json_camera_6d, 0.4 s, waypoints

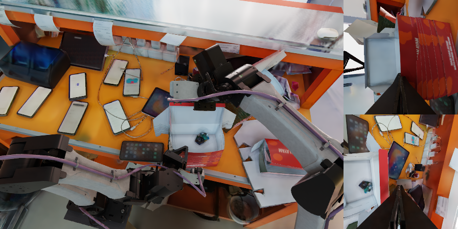R 68 -59 692, -31 2 95, 1 -100 3, 0. L 42 115 712, 49 -55 68, -7 75 66, 0. Camera 812, 0 -56 -83
{"right": {"position": [0.068, -0.059, 0.692], "rotation": [-0.951, -0.018, -0.308, 0.010, -1.000, 0.026], "gripper": 0.000}, "left": {"position": [0.042, 0.115, 0.712], "rotation": [0.868, 0.368, -0.333, -0.068, 0.752, 0.655], "gripper": 0.000}}

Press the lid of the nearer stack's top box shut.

{"right": {"position": [0.067, -0.061, 0.708], "rotation": [-0.953, 0.000, -0.304, 0.007, -1.000, -0.020], "gripper": 0.000}, "left": {"position": [0.042, 0.115, 0.712], "rotation": [0.868, 0.367, -0.333, -0.067, 0.752, 0.656], "gripper": 0.000}}
